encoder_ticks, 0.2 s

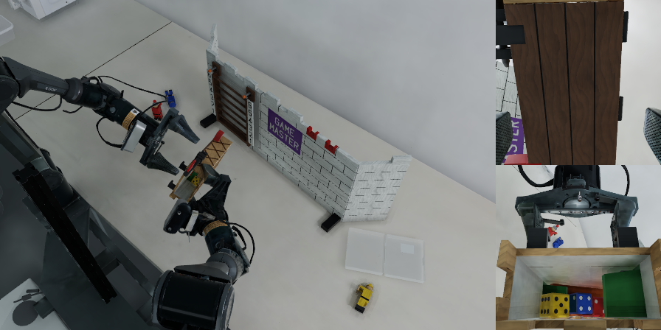R joints 33 83 -17 -41 -57 -34, 214 -26 200, 41 90 -14, 58 -14 80, 84. L joints -10 85 -32 88 -58 12, 250 71 184, 25 -90 -36, -58 16 -80, 98. Camera -108 -512 1010, 43 43 -79, 70 -71 -1
2420,2987,1853,1587,1404,1667,84,1935,3012,1680,3048,1383,2182,98

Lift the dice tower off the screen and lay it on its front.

2420,2987,1853,1587,1404,1667,43,1897,3032,1661,3013,1413,2190,99
